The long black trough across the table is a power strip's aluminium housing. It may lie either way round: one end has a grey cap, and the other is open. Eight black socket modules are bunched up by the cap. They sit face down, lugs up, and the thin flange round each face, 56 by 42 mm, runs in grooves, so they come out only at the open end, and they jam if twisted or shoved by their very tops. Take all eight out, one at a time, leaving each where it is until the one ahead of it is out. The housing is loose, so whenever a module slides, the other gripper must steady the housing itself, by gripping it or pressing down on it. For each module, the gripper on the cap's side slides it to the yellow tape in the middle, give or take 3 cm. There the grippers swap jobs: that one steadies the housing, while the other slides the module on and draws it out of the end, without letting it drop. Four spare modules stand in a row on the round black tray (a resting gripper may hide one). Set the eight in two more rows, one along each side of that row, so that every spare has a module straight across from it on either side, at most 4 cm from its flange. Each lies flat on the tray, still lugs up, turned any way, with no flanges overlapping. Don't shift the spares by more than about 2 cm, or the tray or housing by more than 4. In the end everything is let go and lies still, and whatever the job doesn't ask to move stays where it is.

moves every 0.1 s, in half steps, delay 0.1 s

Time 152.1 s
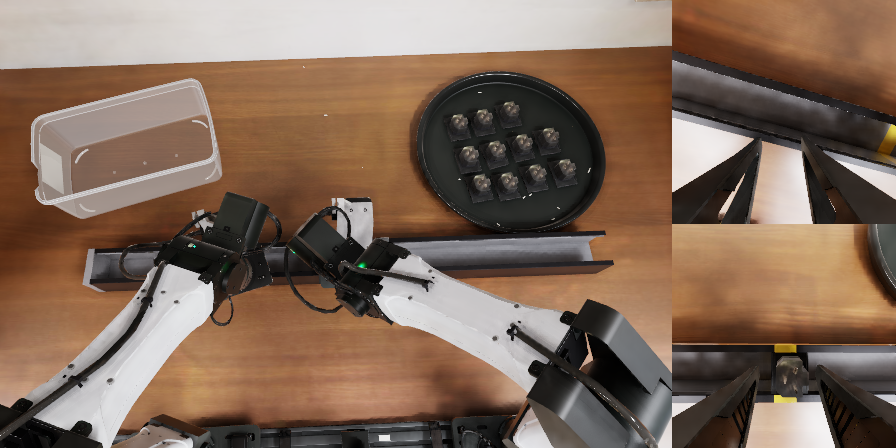C568 R504680310499588548600499504061 L456682300491596525595501532039

R502494501 L498528477486504501500
R500494500 L498528480487504503500
R500494500 L497528479487504503500
R500494500 L497528479487504503500
R500494500 L497528479487504503500
R499494502 L497528479487504503500
R499494502 L497528479487504503500
R499494502 L498528477486504501500
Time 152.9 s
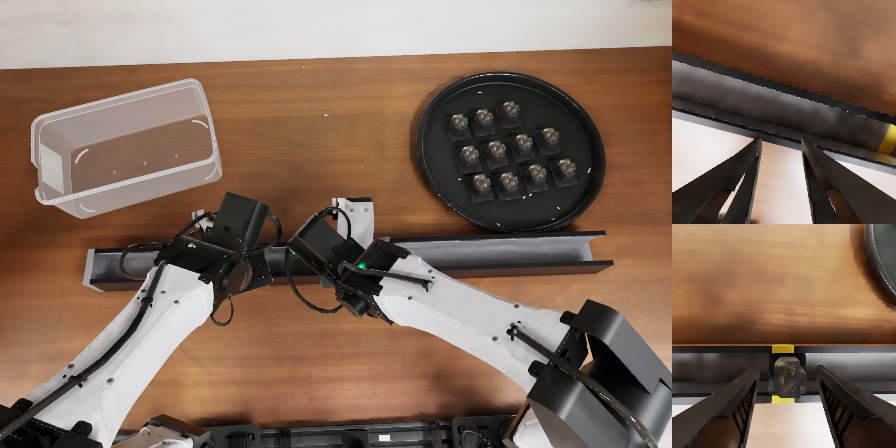C568 R504680310500587548600498503061 L456682300491596525595501532039

R499494502 L499528479486504501500
R499494502 L498528480487504503500
R499494502 L497528479487504503500
R497494500 L497528479487504503500
R499494502 L497528479487504503500
R499494502 L497528479487504503500
R499494502 L498528477486504501500
R499498502500500500465 L499528479486504501500
R502502501500500497465 L498528480487504503500
R502486504503498500483 L497528479487504503500
R501470508503498503500 L497528479487504503500
R518472510504496501500 L497528479487504503500
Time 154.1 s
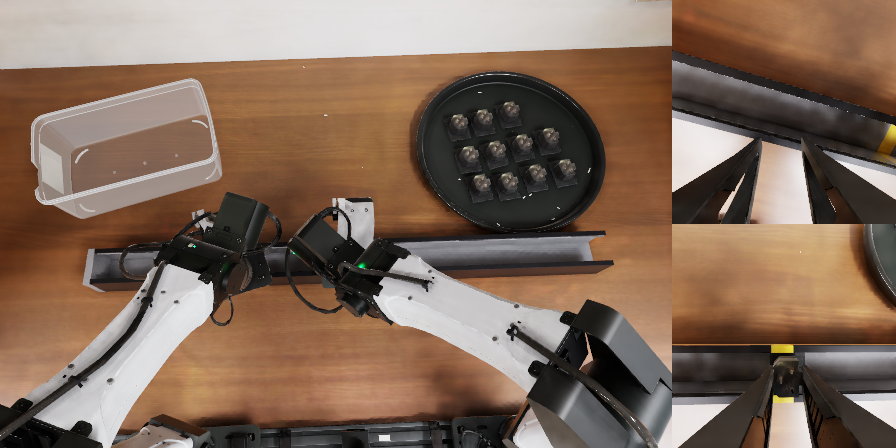C568 R504680309500588548600498503029 L456682300491596525595501532039

R531472510506494499500 L497528479487504503500
R559476513506494499500 L497528479487504503500
R587478514506494499500 L498528477486504501500
R602478514507494501500 L498528477486504501500
R601480513507494501500 L498528477486504501500
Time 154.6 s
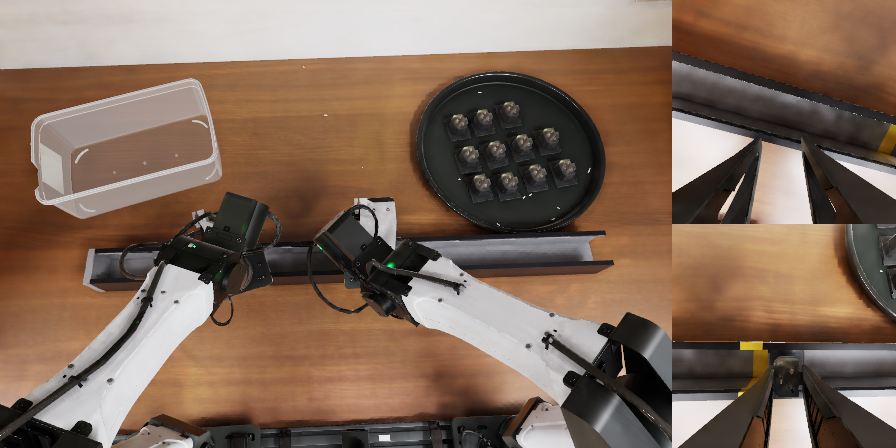C568 R513680309502588547600495504029 L457682300491596525595501531039

R601482513507492501500 L497528479487504503500
R599482515507490501500 L497528479487502503500
R601482513507490501500 L497528479487502503500
R596484512507488498500 L497528479487502503500
R594484512508488499500 L498528477486502501500
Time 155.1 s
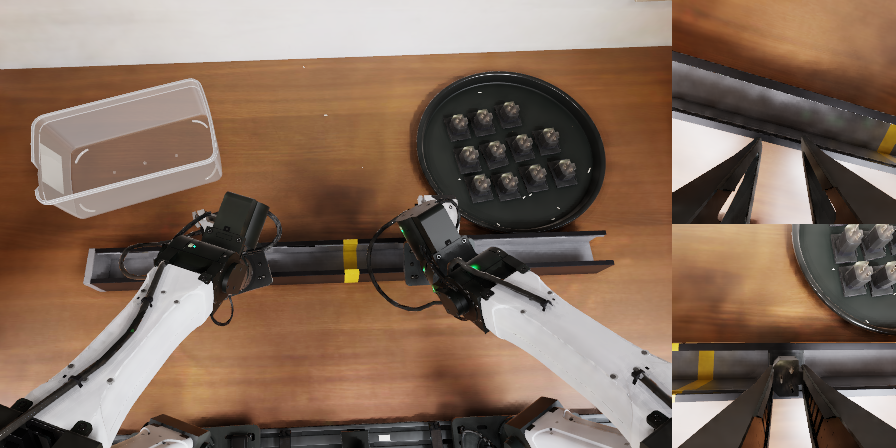C568 R538680310502588548600496503029 L457682300491596525595501531039

R594484512508486499500 L498528477486504501500
R595484511508486499500 L498528477487502503500
R594484512508486499500 L497528479487502503500
R593482517508484499500 L495528478487502503500
R592480521510484498500 L498528477487502503500
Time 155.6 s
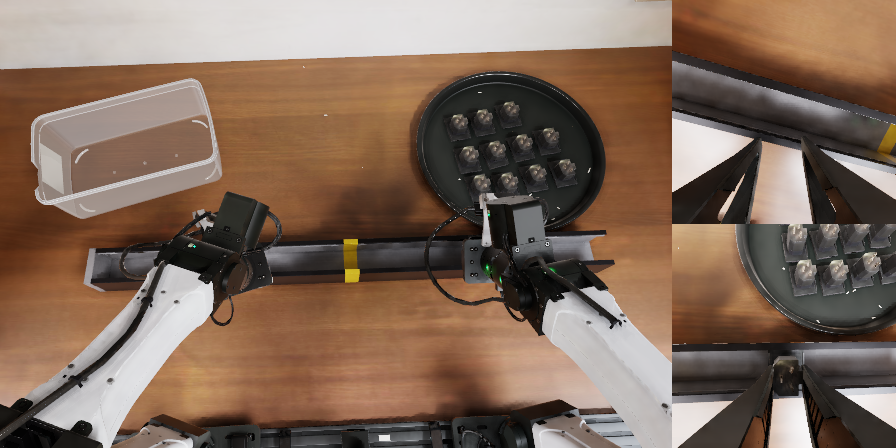C568 R560680311503587548600495502029 L457682301491596525595501531039

R592482521508484499500 L498528477486502501500
R592484521507484501500 L497528479486502501500
R593484522507484501500 L497528479487502503500
R595482524507482501500 L495528478487502503500
R595482524508482499500 L495528478487502503500
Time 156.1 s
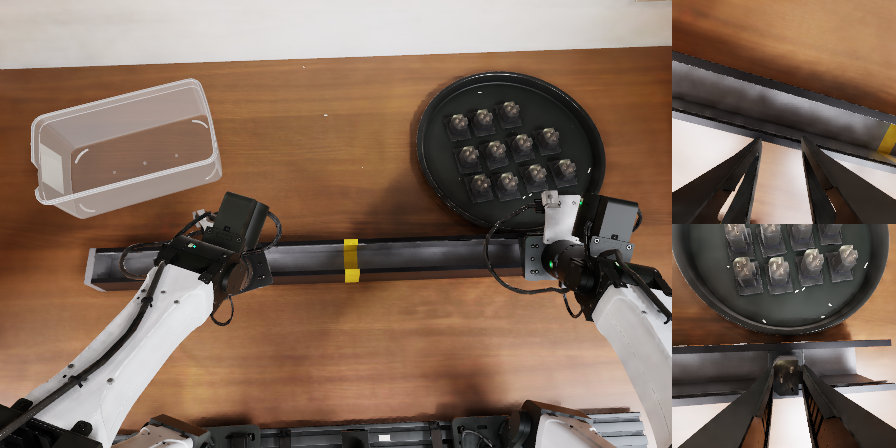C568 R580680312505588548600494500029 L457682301491596525595500531039

R592482524510482500500 L497528479487502503500
R592482524510484500500 L498528477487502503500
R595482524510484500500 L498528477487502503500
R596482522509484502500 L495528478487502503500
R599482522512486502500 L495528478487502503500
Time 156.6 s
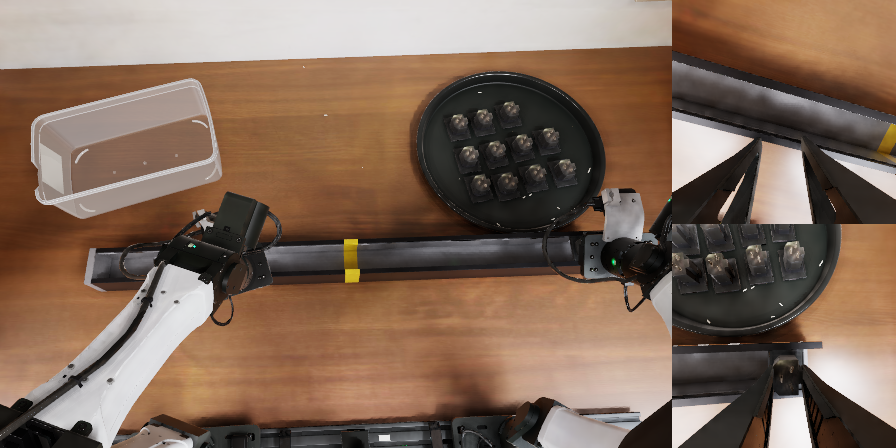C568 R603680312506588548600493500029 L457682301491596525595500531039

R599482522512486502500 L498528477487502503500
R597482521512488502500 L498528477487502503500
R582482526511490506500 L495528478487502503500
R567480529511492512500 L495528478487502503500
R534472559510492510500 L498510490494500501500
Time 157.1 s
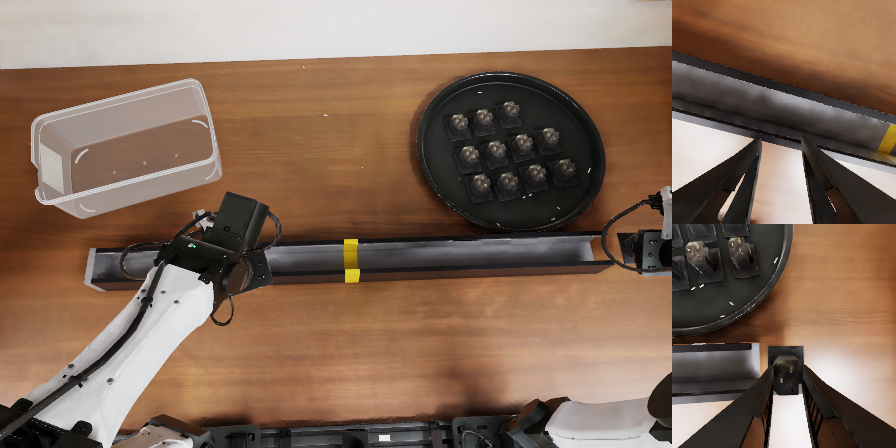C568 R624680313505588547600494500029 L457682301491596525595500531039

R510464589509492508500 L500490503502498501500
R490458622511492506491 L504462508507500498500
R475458643511494506491 L504432514511500496500
R459468656513494506492 L504404517514500496500
R447478661513494506490 L503390518514500496500
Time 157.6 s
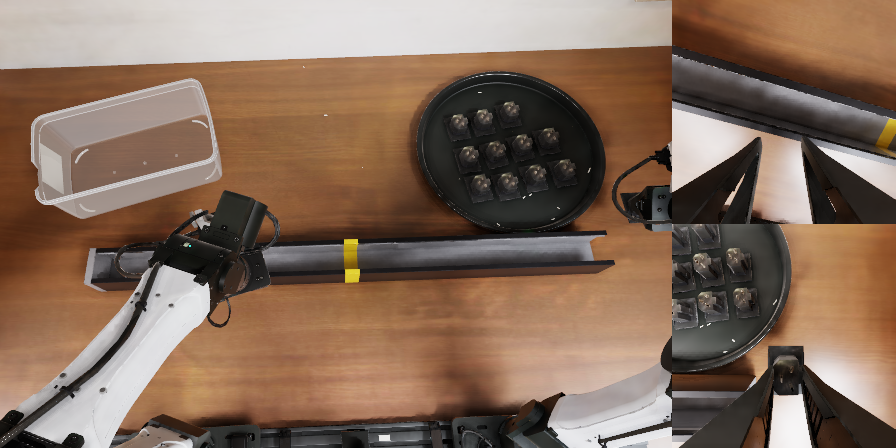C568 R625674333499587548600498506029 L456678300491597524595501531039

R434488661512492507490 L492394504510500498500
R431494659511492506490 L484398494508500499500
R431496656509492508490 L478414489508500499500
R429498654509492508490 L476428491510502498500
R432508654512492507490 L473464480503502500500
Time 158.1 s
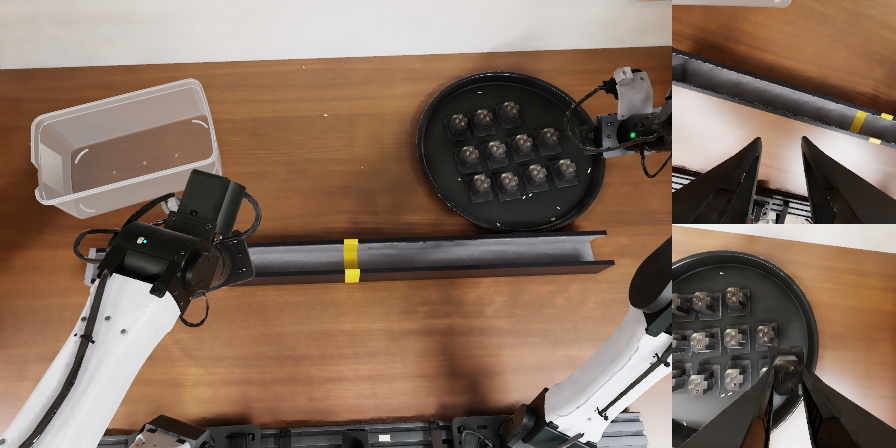C568 R612673362494585552599498514029 L454661298491596526595500533039

R432518649512492505490 L472492471499504502500
R450532614509494505490 L479502475
R465538583509496505490 L484508476496504499500
R485552540503498505490 L492512488493504499500
R496562515501500506490 L498518496493504499500
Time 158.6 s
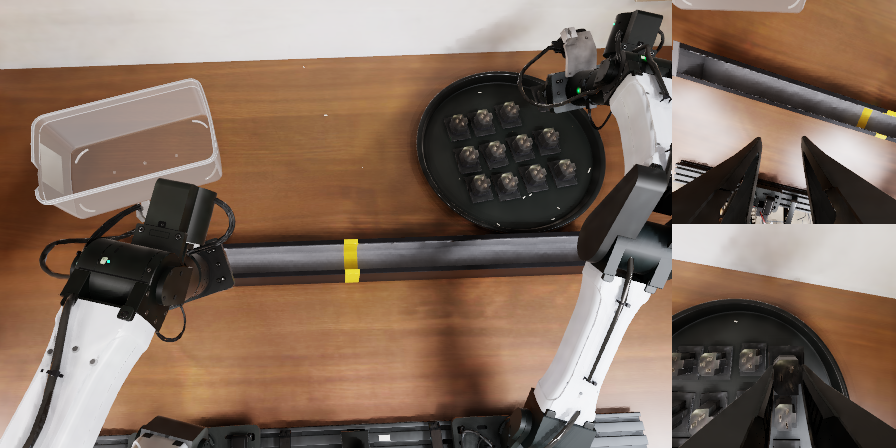C568 R598678389489582556598499521029 L448657294490596528594500533039

R502556507 L503518497493504499500
R500558497498500506490 L503516497493504499500
R499550494495500506490 L501510498
R498544493495500506490 L501508498
R498534496495498506490 L501508498
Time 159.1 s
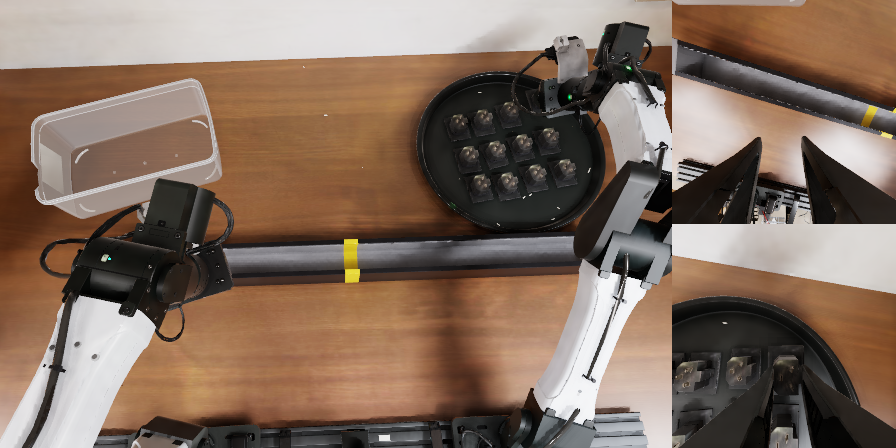C568 R599685391489581557598498521029 L448659293490596526595501532039

R498530496496498505490 L501508498
R500526497 L501508498
R500522497 L503506500
R500522497 L503506500
R500522497 L503506500
R500522497 L503504500
R500522497 L503504500
R498522499 L503504500
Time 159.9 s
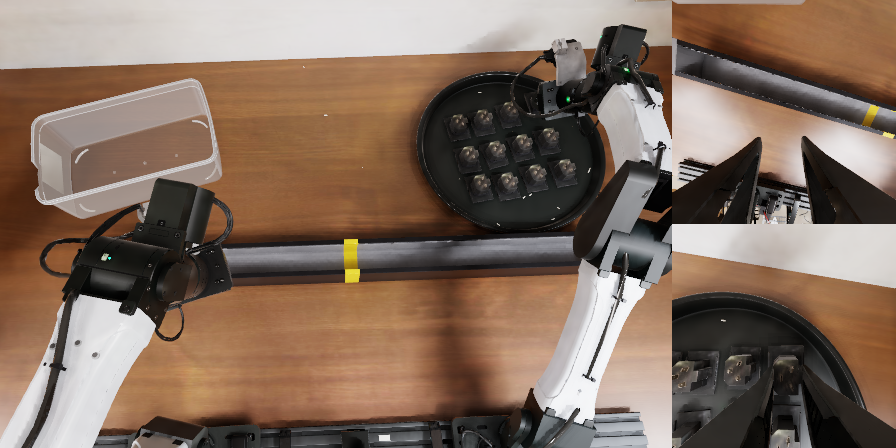C568 R598687391489582556598499521029 L448659293490596525595501532039

R497518497 L503504500
R496508499 L503504500
L501504498
hold
hold
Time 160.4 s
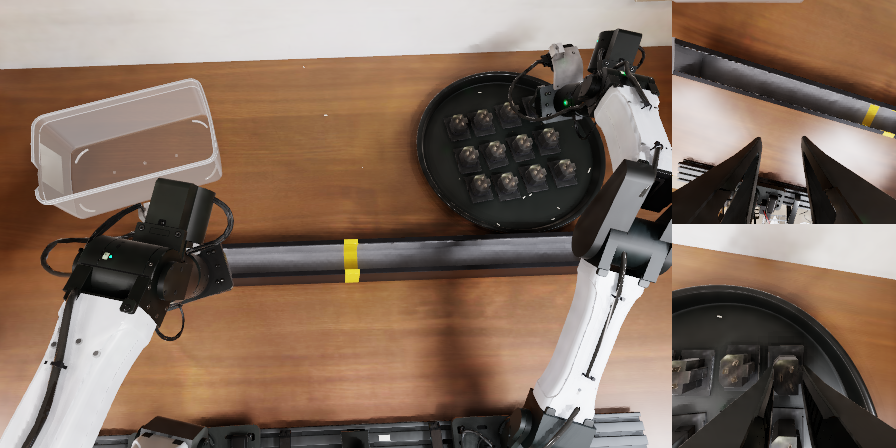C568 R598689390489583555598500521029 L448659293490596525595501532039

hold
hold
hold
hold
hold
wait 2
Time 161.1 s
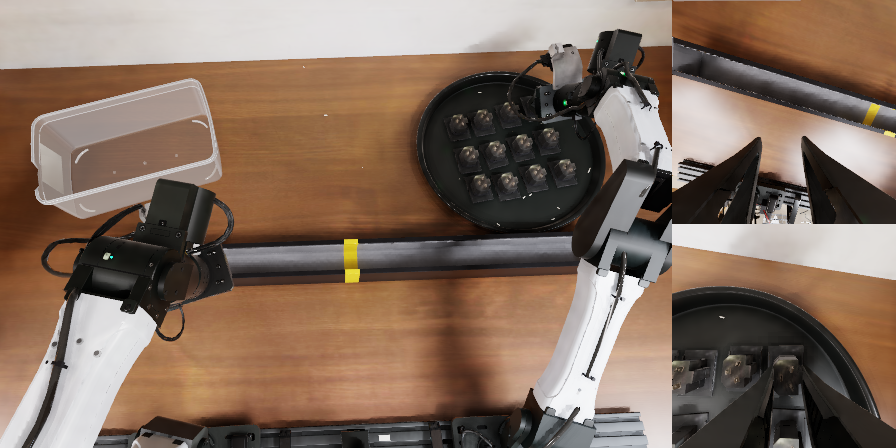C568 R598689391487582555598501521029 L448660293491597524595501531039

hold
R503506500
R503510500
R503518500
R503524500
R503522497499500502515
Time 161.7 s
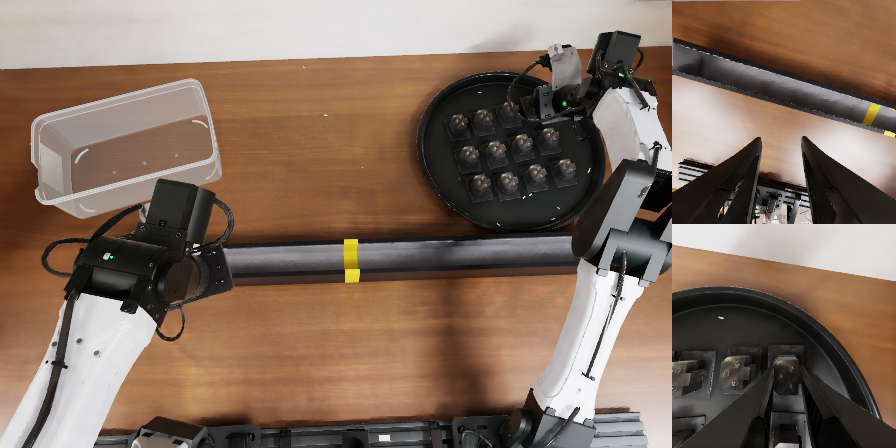C568 R598690391487582556598500522029 L448660293491597524595501531039

R503518497497500500515
R502514494497500500510
R503508497
R506456505507502498500
R509406515515502494500
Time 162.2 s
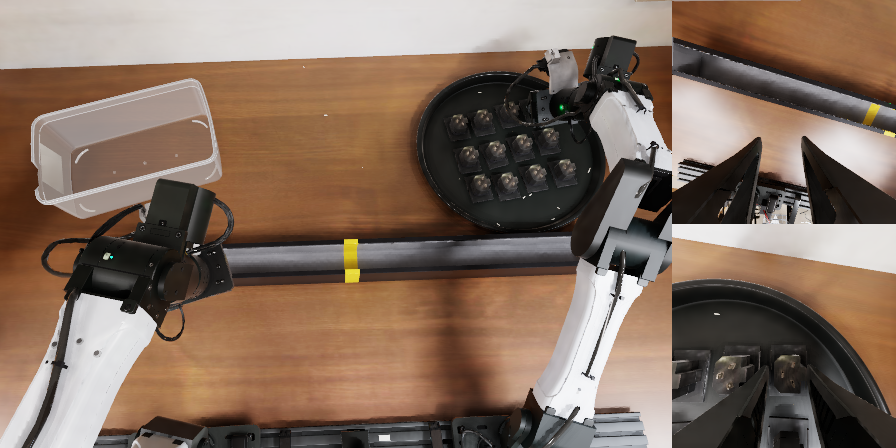C568 R597692391487582556598501522042 L448660293491597524595501531039

R505374509515502494500
R503344503515502494500
R493322486511502493500
R481314469508502494500
R475300461509502489540
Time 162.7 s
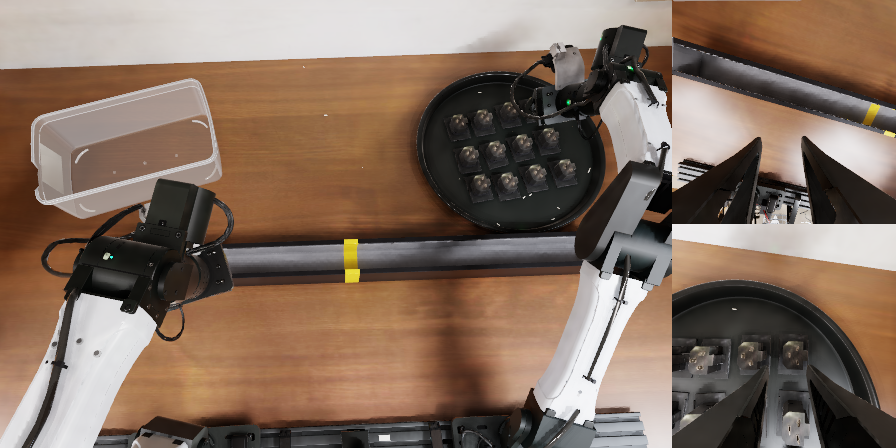C568 R596684385485585550597504522042 L448660293491597524595501532039

R472294459511504486540
R464302452509504486530
R462312448509504486512
R464350439503504487506
R465384432496506489500
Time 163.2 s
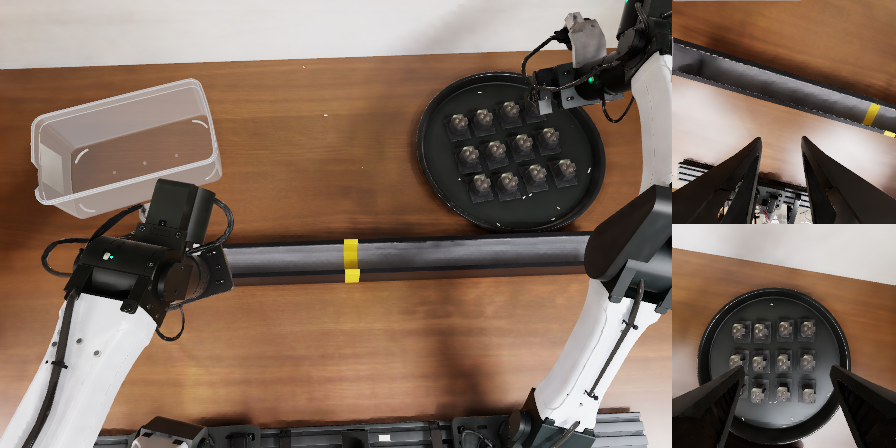C568 R588658373486589544597504523092 L448660293491597524595501532039

R472416443498506490500
R479434457500506490500
R488472477499506492500
R495506491495506493500
R498508496497504495500
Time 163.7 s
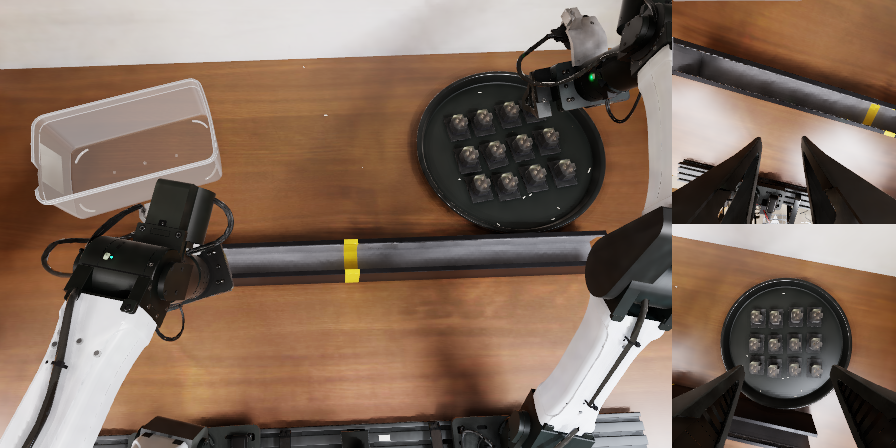C568 R583651365488591539597504523092 L448660293491597524595501532039

R501498498499504494500
R501494498499504494500
R501494498499504494500
R498494499499504494500
R498492499499504494500
R498494499499504494500
R498492499499504494500
R498492499
R498492499
R498492499
R498492499
R498492499
R498492499
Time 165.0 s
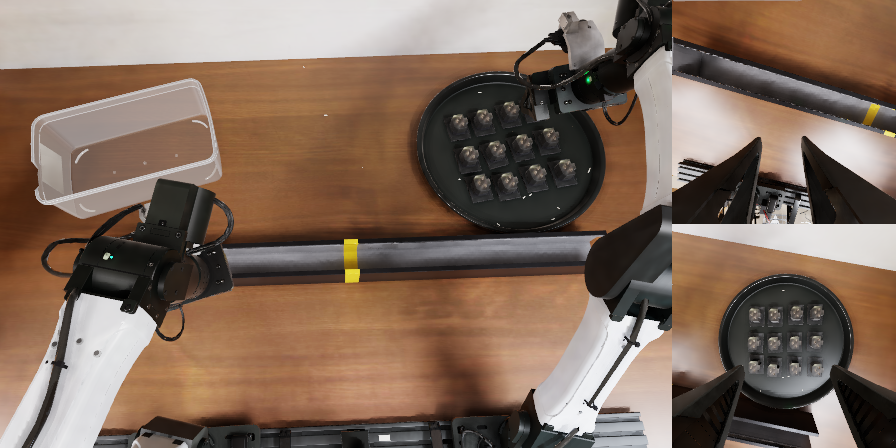C568 R583652364489592538598503522092 L448660293491597524595501532039

R498492499
R500492500
R503492500
R503490500
R500490500
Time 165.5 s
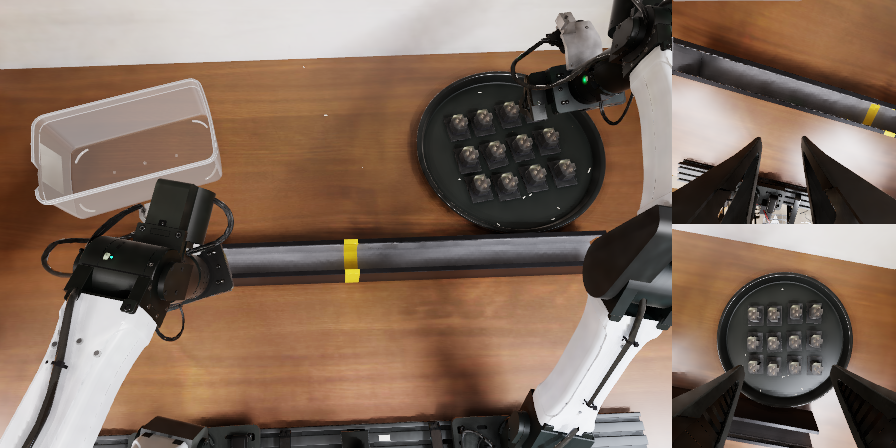C568 R583652364491592537598502521092 L448660293491597524595501532039

R500492500
R502490501
R502490501
R502490501
R502490501
R502490501
R500490503
R500490503
R500490503
R500490503
R500490503
R500490503
R499494502
hold
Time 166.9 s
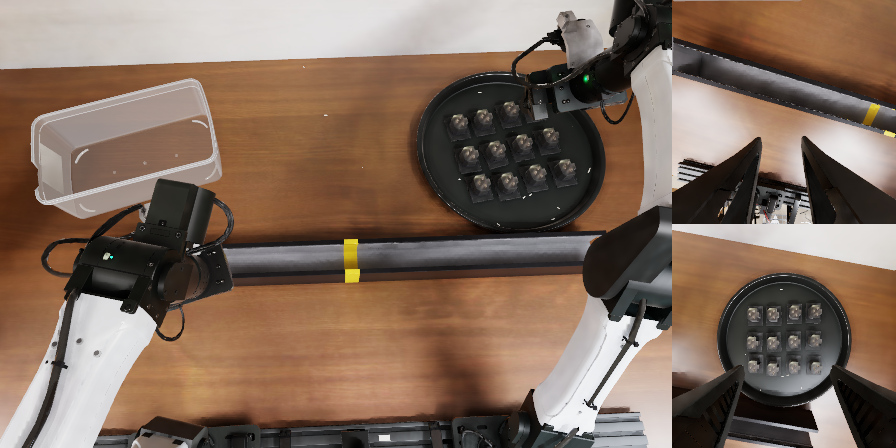C568 R583652364491592537598501521092 L448660293491597524595501532039

hold
hold
hold
hold
hold
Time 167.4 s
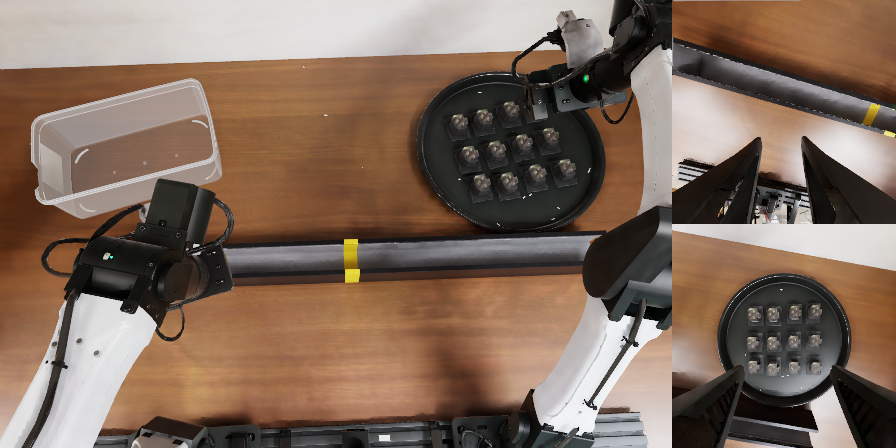C568 R583652364491592537598501521092 L448660293491597524595501532039

done
